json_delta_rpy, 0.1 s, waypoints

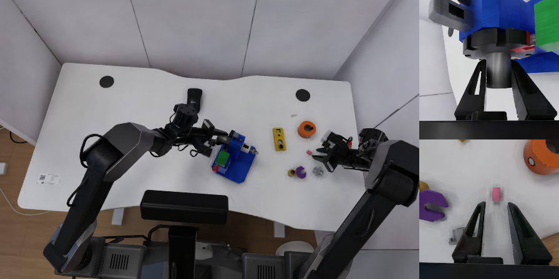R 392 -398 34, 34 51 -79, 82 -57 -2, 26. L 395 -59 93, 22 -85 -49, -65 24 -72, 26. Camera 40 -35 947, 37 2 -93, 9 -100 1

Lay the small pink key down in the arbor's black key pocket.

{"right": {"position": {"x": 2.2, "y": 2.9, "z": -1.9}, "rotation": {"roll": -1.5, "pitch": -0.1, "yaw": 0.6}}, "left": {"position": {"x": 0.1, "y": -0.1, "z": -0.1}, "rotation": {"roll": -0.2, "pitch": 0.2, "yaw": 0.3}, "grip": 0.15}}
